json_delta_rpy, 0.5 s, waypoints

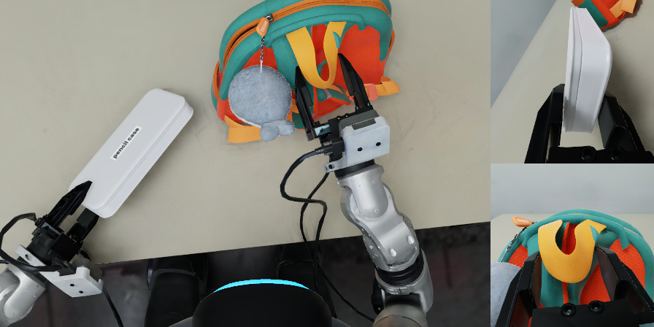R 347 -79 227, 94 32 10, 32 -95 1, 49. L 210 223 89, 81 -57 -14, -45 -43 -78, 29. Camera 115 10 914, 17 0 -99, 1 -100 0

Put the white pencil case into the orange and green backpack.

{"right": {"position": {"x": -9.5, "y": -19.9, "z": 2.4}, "rotation": {"roll": 1.6, "pitch": -1.5, "yaw": 7.4}, "grip": 0.07}, "left": {"position": {"x": 68.1, "y": 19.1, "z": 17.3}, "rotation": {"roll": -11.2, "pitch": 11.1, "yaw": 0.0}, "grip": 0.00}}
